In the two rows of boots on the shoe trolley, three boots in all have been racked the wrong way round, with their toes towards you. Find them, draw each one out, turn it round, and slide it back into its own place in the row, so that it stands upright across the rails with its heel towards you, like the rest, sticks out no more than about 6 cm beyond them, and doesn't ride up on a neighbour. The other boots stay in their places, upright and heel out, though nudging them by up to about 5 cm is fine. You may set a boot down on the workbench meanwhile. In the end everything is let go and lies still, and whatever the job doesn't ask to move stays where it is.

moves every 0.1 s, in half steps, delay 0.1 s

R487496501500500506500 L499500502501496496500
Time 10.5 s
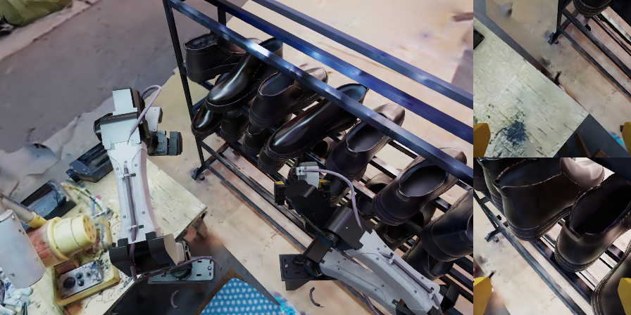C558 R543682338497557582600497506094 L445663359502590543600497501094

R473492501502498513500 L500500506500492492500
R456482502504498524500 L502500509501486484500
R445472503505500535500 L502500515502478478500
R440460508507506541500 L501496519503472470500
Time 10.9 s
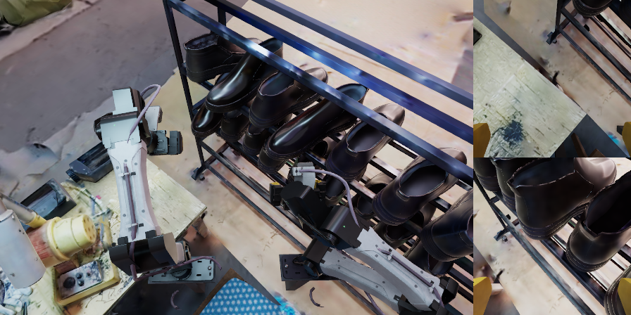C558 R537682338489557581599504510094 L445664359505591542600493505094

R438446511509510548500 L502492521504466466500
R447432518512516553500 L503488526507464462500
R457422521514520554500 L503482526507462462500
R464420525514522554500 L502480530507462460500
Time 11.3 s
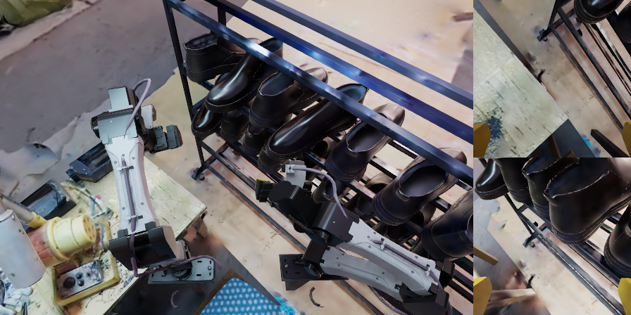C558 R526678339479552583596525508094 L445665362512590542595477522094

R468422526514524552500 L499478531507462460500
R473424528514524552500 L499480531507462460500
R475426528515526550500 L499478531507462460500
R478428527515526550500 L497476530508462459500
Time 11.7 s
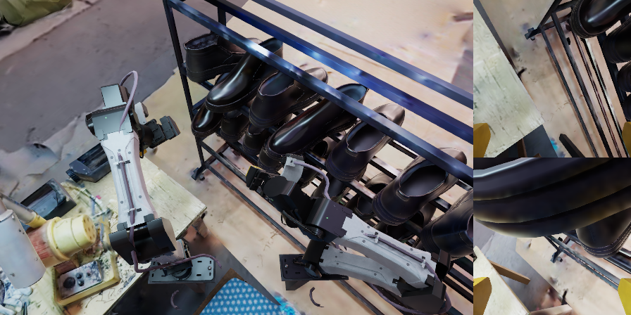C558 R520670344476542587588547501094 L445664365519587545584461538094

R478430525515526550500 L496476530508462459500
R481432522515524550500 L496476530506462458500
R482434520515524550500 L496476530506462458500
R485438516515524550500 L494474529505462460500
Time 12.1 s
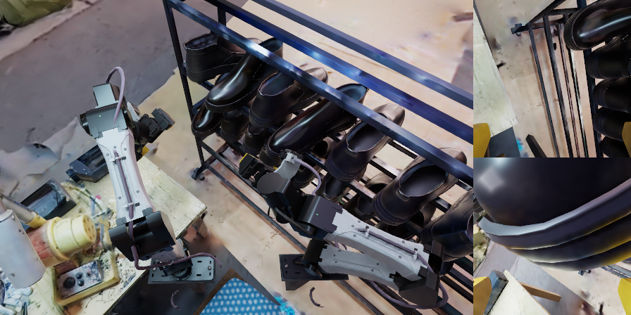C558 R514664348476532592575566497094 L444662369526582550567447552094

R486442513515524550500 L492474529505464460500
R491448510513524549500 L490474528504464457500
R493456509513524549500 L488474528504464457500
R498464506511524549500 L488472528504466457500
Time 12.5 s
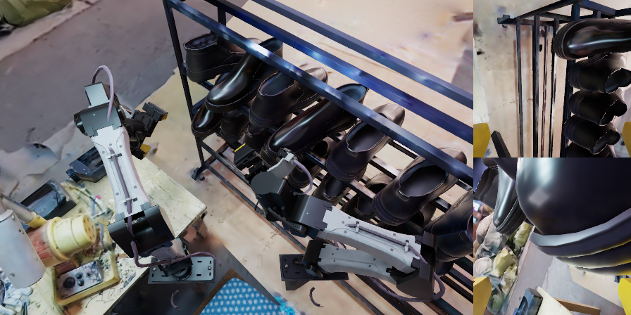C558 R509657350477519595555584496094 L442661373532577555545437563094

R501478504508522546500 L487470525503466459500
R505488504506522543500 L485470525503468459500
R508490502506520543500 L485472525503468461500
R510494501504516530500 L488476519503476470500
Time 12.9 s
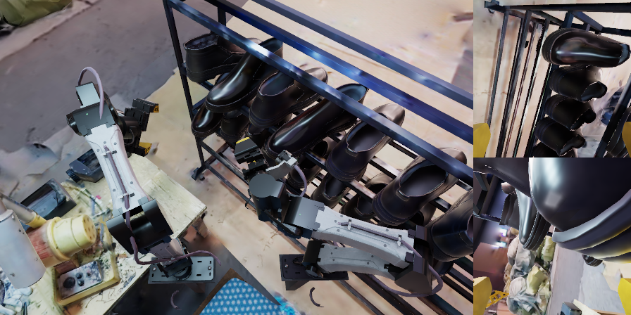C558 R507653351481509598531595497094 L440659376536572560522431569094

R512496501503512526500 L491476516504480472500
R512494501503512526500 L489474516503480474500
R510494501504510528500 L487474517503480474500
R511494499504510528500 L484476518503480474500
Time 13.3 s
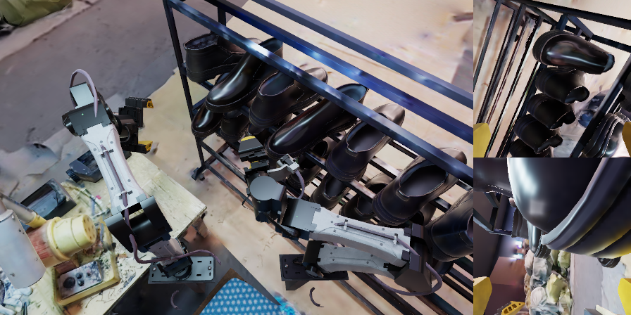C558 R508651351485505599517599498094 L438657377538568563506431572094

R511498497504510528500 L482478518503480474500
R509498496503508520500 L488480513504486480500
R509500498501506511500 L493480510504492487500
R507500498500504506500 L495480509507496491500
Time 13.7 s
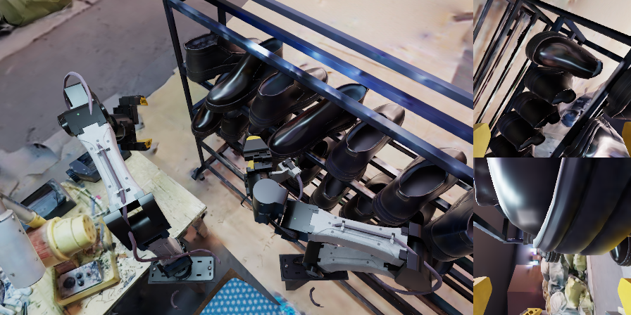C558 R509651351487501599506600499094 L437656379539565565494432573094

R504498499 L496482507506496495500
R504498499 L496486507506498495500
R504496499 L496486507505498497500
R504496499 L496486507507498498500
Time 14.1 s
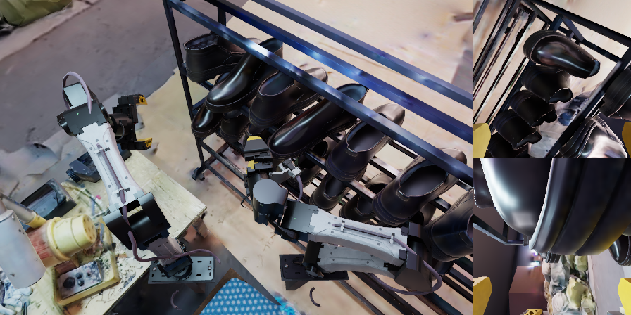C558 R509651351487502599505600499094 L437656379540565565493432572094

R504496499 L496486507505498497500
R504496499 L496486505
R504496499 L496488505
R504496499 L496488505
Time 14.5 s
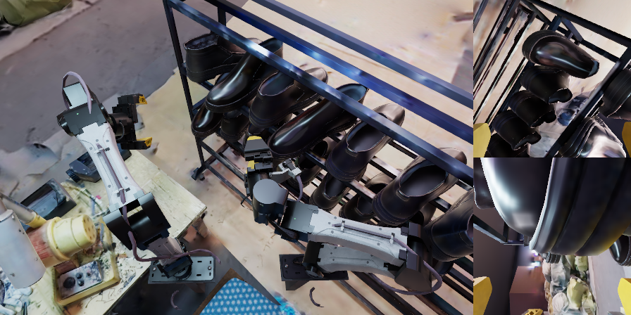C558 R510651351487501599505600499094 L437656379540564565493431572094

R502498499 L496488505
L496488505
L496488505
L497488503
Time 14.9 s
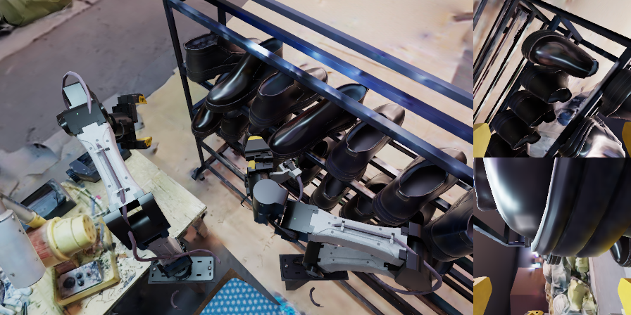C558 R510651351488501599504600499094 L436655379540564566492431572094

L498492501
L499496502
hold
hold
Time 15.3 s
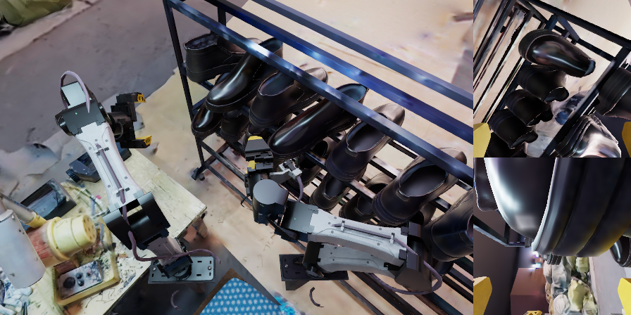C558 R510651351488501599504600499094 L436654380540563567491430571094

R529500508
R556502516
R577500522
R576496526501496502500
R539500517502492501500
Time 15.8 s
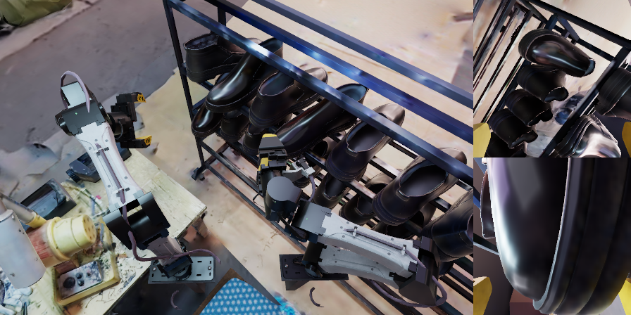C558 R523651354494501600503600499094 L436654380540563567491430571094

R519504512500488500500
R516506511499488498500
R510506509499490498460
R499500502500490500460
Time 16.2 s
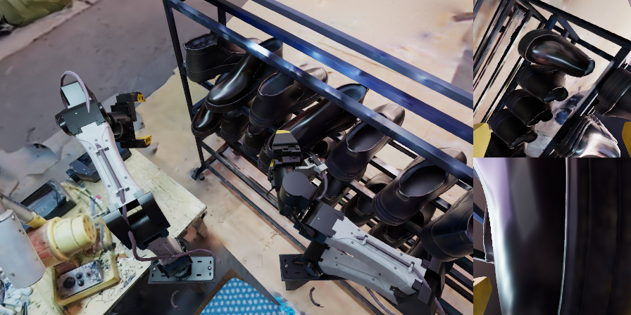C558 R528651356493500600502600500073 L436654380540563567491430571094

R491504502499492498460
R493506502499492498460
R493504502499492498460
R493504502499492498460
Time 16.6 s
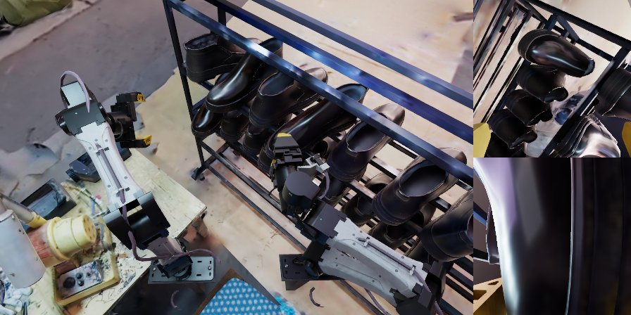C558 R528650356492500600502600500063 L436654380540563567491430571094

R498476499504494495490
R503446497506494493490 L501500498501500502500
R505434497508494494490
R489430495509496496490 L496500499499498498500
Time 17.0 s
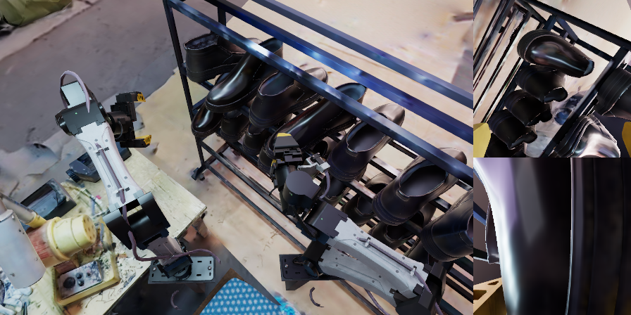C558 R528650356491502600504600498063 L436654380540562567491429570094

R476424491511500497490 L492502498496494491500
R463426485511502499490 L487502501496492486500
R460430480511508499490 L485502500495490482500
R457436475511514499490 L483500501493488479500
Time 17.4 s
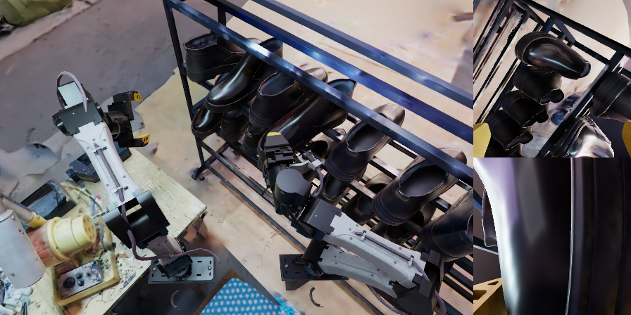C558 R519649354487503599506600498063 L433654381540561568486430570094

R453438474509518498490 L482500499492486477500
R474444482507518498490 L490500499493490481500
R473448484507518498490 L490502497493490479500
R466448482508516500490 L490500499493490479500
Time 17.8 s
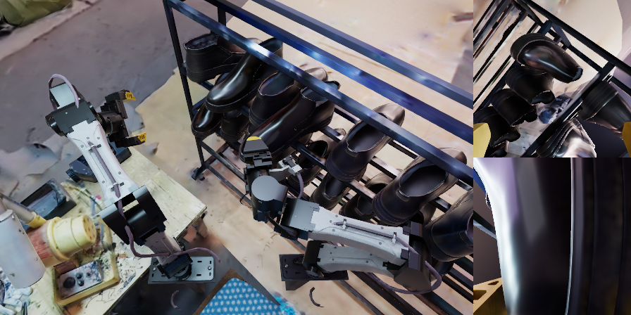C558 R508647351490501600505600499063 L430653382541559570475434571094

R454450480507512498490 L488500499493490479500
R445460474504506493490 L488502499493490479500
R444462469505504491490 L486502498493490479500
R438462463504500493490 L486502498494488477500
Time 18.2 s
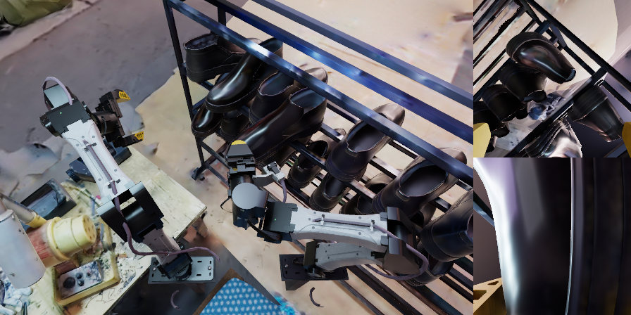C558 R497647346492499600503600502063 L426653382542557571465438570094

R459464476503502490490 L492502498494492484500
R461468468503498488490 L492500498495492482500
R458468459505494491490 L490500499495492482500
R445472447504490487490 L484502498493490479500
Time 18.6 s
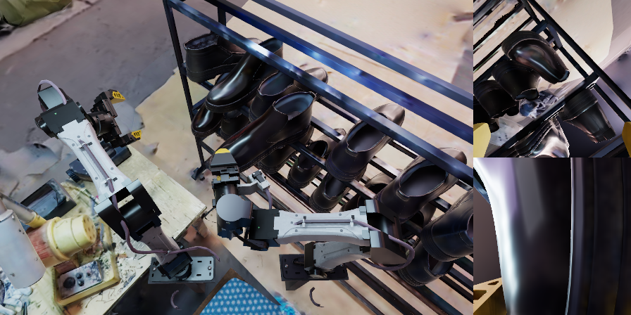C558 R489647339490498599503600503063 L424653383542554572457441569094

R457474463502492484490 L490504497492492483500
R457480461505488483490 L490502497493492481500
R454482456507486483490 L488500497493490479500
R443494444507482477490 L482502497494488477500
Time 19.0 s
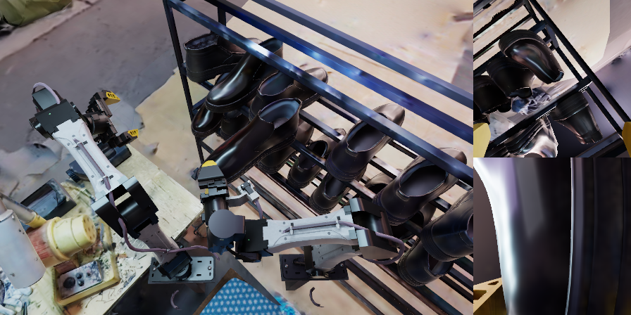C558 R482648333485498599505600503063 L421653383543553573451446568094

R454500458506484471490 L488502497495492482500
R453506460511480468490 L488502497493490479500
R453510460514476467490 L484502498492488477500
R457516467515478463490 L487502496493490479500
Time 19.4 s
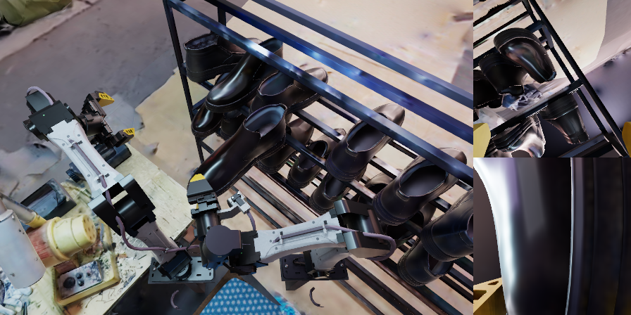C558 R475651324476497597510599506063 L417653383543551575442452566094

R458526473520474454490 L487504496492490477500
R458522480523470455490 L487502494492490477500
R457524490529468450490 L485502494493488475500
R457528498532466447490 L486502492493488475500
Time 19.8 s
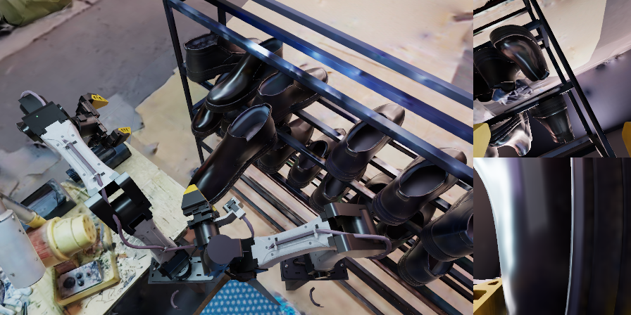C558 R472658321468496595525596513063 L413653383543549576434460563094

R460528518537466444490 L491500489491488474500
R462526537538468446490 L495498488490488476500
R464524554540472449490 L500498485490488478500
R461524555540470449490 L506496485490486478500
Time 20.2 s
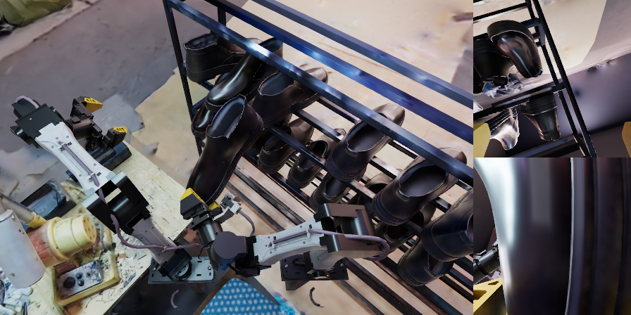C558 R471666327457493590544585528063 L411653381542548577426469560094

R456524558540470449490 L512496481490486478500
R452522559539470451490 L519494476489488480500
R457508535531472465490 L519490478492492485500
R457506535532472468490 L526486474493492488500
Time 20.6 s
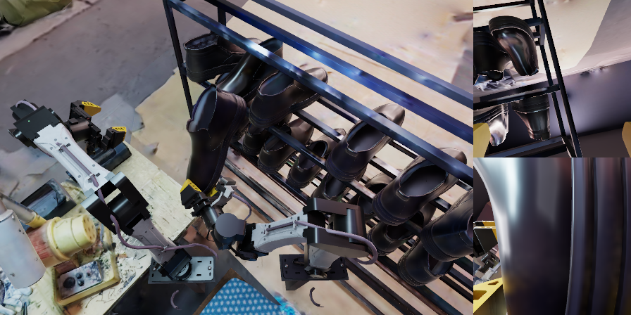C558 R468676338449493586560569541063 L410654380542548577420479557094

R459506542534474470490 L529486471493492488500
R465502542531480473490 L529486473493492490500
R465508544530480469490 L529488473493492490500
R463502550531476471490 L531494471489492488500
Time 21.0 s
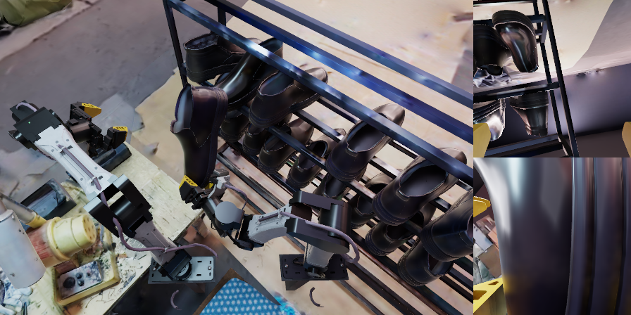C558 R465683345442495581566555551063 L412652378541548578418483554094

R465494548531478478490 L529498471489492488500
R464490552533478480490 L529498471488492490500
R459484555537476481490 L530500469488492490500
R460474553535478485490 L529502471488492492500
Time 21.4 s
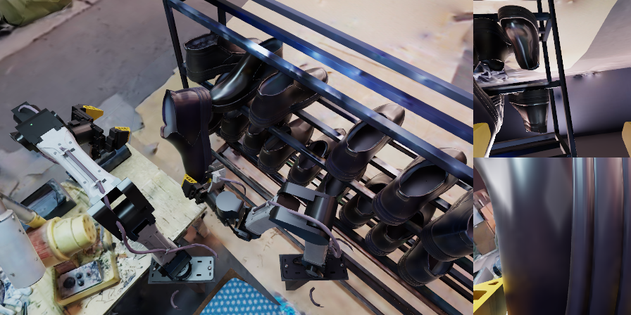C558 R463694354435500576570539560063 L415651376541548577415488552094

R459472557537478486490 L529506471486492492500
R458468559541476487490 L529508471484492491500
R461464557540478491490 L529510473486494492500
R464472558543478489490 L528512475486496492500
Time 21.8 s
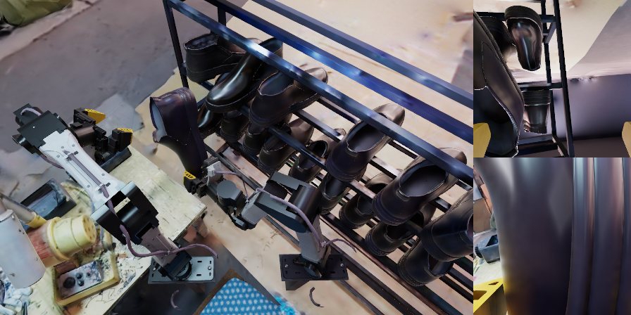C558 R461703363430504571570524568063 L417652373540550577413493549094

R466476561545476490490 L530514475484496489500
R467468557542476491490 L529514477486496492500
R471474558545476490490 L529518479486496492500
R470476560548474491490 L529520477484498491500
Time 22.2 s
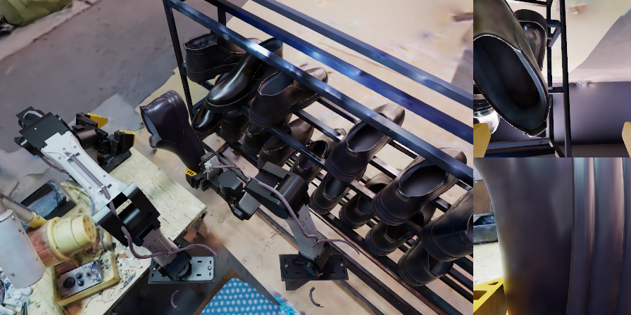C558 R460711372424506565565508575063 L418653371540552575412499548094

R471468550543476494490 L526518481486498492500
R474474549546474492490 L527526485484500491500
R473476551552472492490 L529532487482500491500
R476462541546476499490 L527526487483502493500
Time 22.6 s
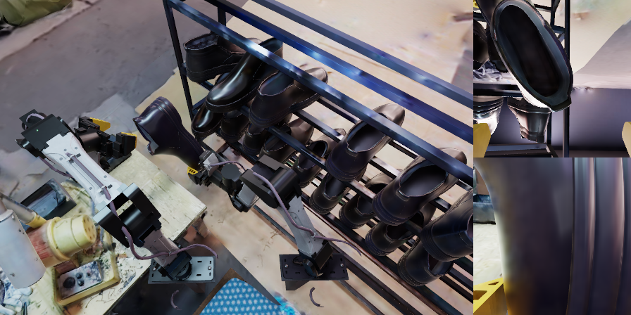C558 R459719379418505557557492582063 L420656370541555573412505547094

R479468536547476497490 L526532489482502491500
R477464535549474497490 L524536490480502490500
R477456535548476501490 L523538492482502491500
R482456532545478503490 L519544493481504488500
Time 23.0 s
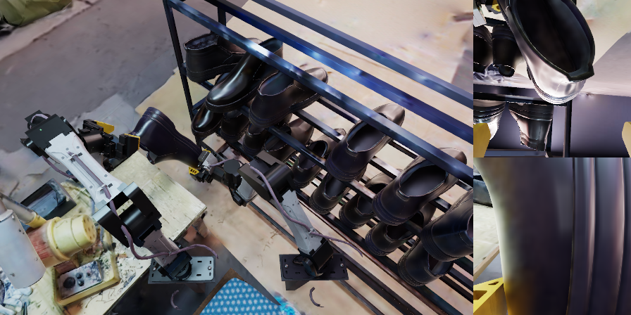C558 R458726384413505550547476585063 L421659370543557570412509547094

R481452530543478504490 L519550493479504488500
R482450528543480504490 L518550495479506488500
R485448525538482505490 L519546493481506488500
R487448523534484506490 L517540492482506491500
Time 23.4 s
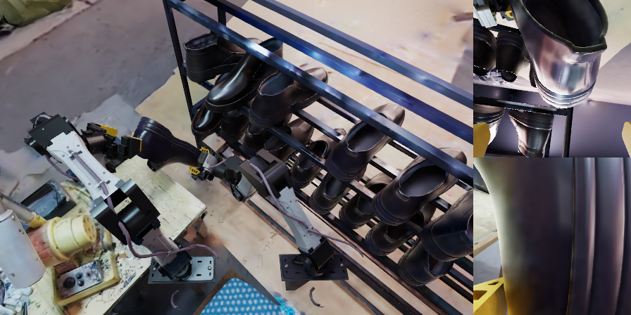C558 R457728386410503543539464585063 L422664370546559566413515547094

R487448523531486507490 L517538492484506491500
R488448526531486509490 L519538493484506491500
R488450526529488508490 L519540491484508491500
R491450524526488510490 L519538491486508492500
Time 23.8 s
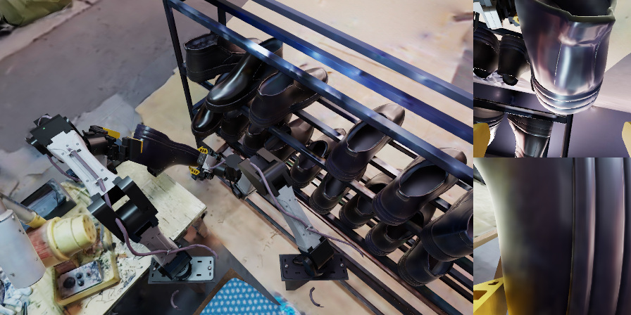C558 R456729388408501538534457584063 L422667370548561563414520547094

R493446523522492510490 L517530490487506494500
R494444521519494512490 L517524490490506497500
R494442521518494511490 L517520490490506497500
R494442521515496513490 L517520492491506495500
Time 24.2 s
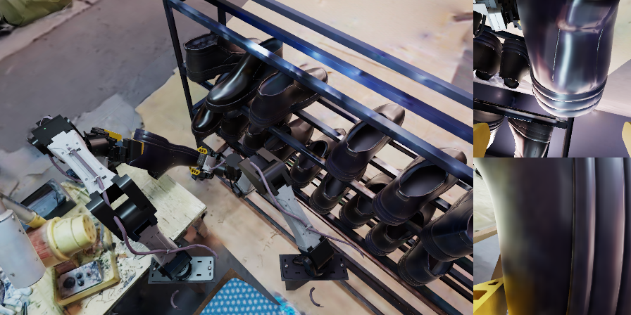C558 R456730388407501536532454583063 L422668370549561562414521547094

R496442522515496513490 L517518492491506495500
R496444522513496512490 L517518492493504496500
R496444522513496512490 L517516492492504498500
R496444522513496512490 L517516492493504496500
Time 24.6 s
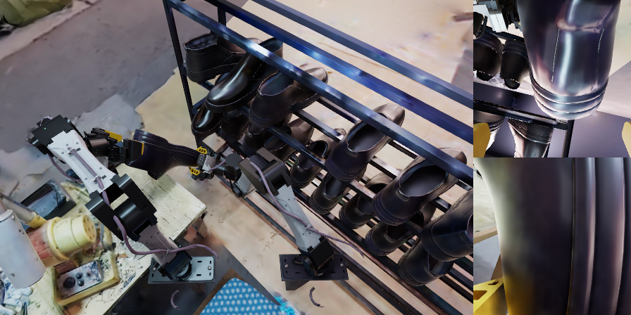C558 R456730388407501536531453583063 L422669370550562561414522547094

R496444522513496512490 L517514490492504498500
R498444522513498512490 L517514490492504498500
R499450518511498512490 L519514491493504496500
R499464510506498508490 L519514491493504496500
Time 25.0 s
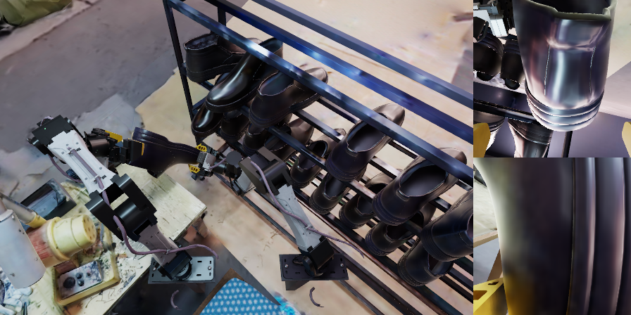C558 R456726390407497535532451581063 L422669370550562561414522547094

R496472507505498506490 L517514492493504496500
R496472507505498506490 L517512492492504498500
R498472508505500506490 L517512492492504498500
R498474508505500506490 L517512492492504498500
